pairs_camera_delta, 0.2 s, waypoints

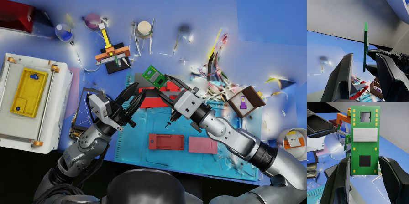R 25 -45 667, -74 -62 24, 63 -78 -7, 33. L -34 -30 643, 66 -75 3, 63 53 -57, 28. Camera 873, 1 -14 -99

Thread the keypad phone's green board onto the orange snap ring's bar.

R: position x=-5 y=+2 z=-1 rotation rx=-0.9 ry=-0.8 rz=-0.4 grip=-15 | L: position x=+0 y=+3 z=+1 rotation rx=-0.2 ry=+1.1 rz=-0.1
